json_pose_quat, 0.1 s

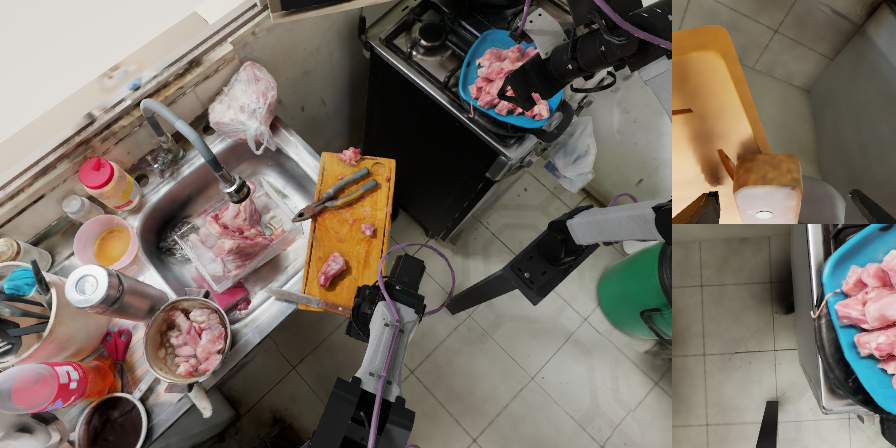R 277 -354 429, 45 -1 -89, 1 -100 1, 90. L 165 113 166, 26 22 -94, -57 82 3, 44. Camera 114 193 1064, 25 -19 -95, -63 -77 -1
{"right": {"position": [0.277, -0.354, 0.429], "rotation": [0.006, 0.973, 0.004, 0.231], "gripper": 0.090}, "left": {"position": [0.165, 0.113, 0.166], "rotation": [0.161, -0.290, 0.941, 0.066], "gripper": 0.044}}

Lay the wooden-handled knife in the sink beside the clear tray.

{"left": {"position": [0.168, 0.108, 0.165], "rotation": [0.163, -0.291, 0.941, 0.055], "gripper": 0.043}}
